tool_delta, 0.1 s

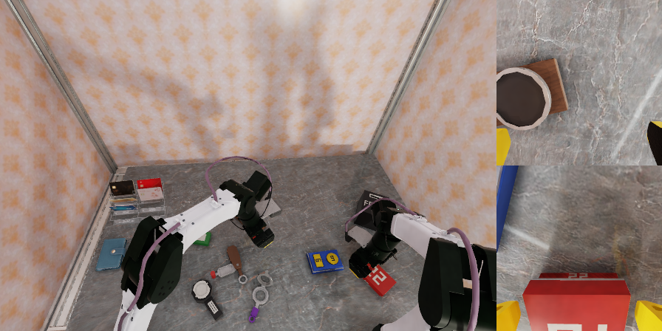R 361 767 311, -1 100 -2, 84 2 55, 78. L 21 722 411, 25 96 15, 52 0 -85, 93. Camera 800, -1 72 69, 100 1 0

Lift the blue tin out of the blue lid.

R488500480501499500501 L500500500500500500501
